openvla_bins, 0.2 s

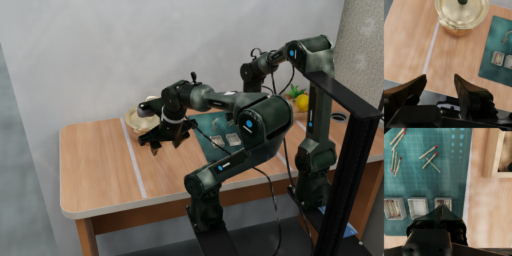R 190 14 1286, 0 84 53, 97 -12 20, 1. L -76 52 1068, -20 59 78, 85 -28 44, 60. Camera 734, 0 -84 -54

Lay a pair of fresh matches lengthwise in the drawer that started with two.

128 128 128 128 128 128 0 128 128 128 128 128 128 154
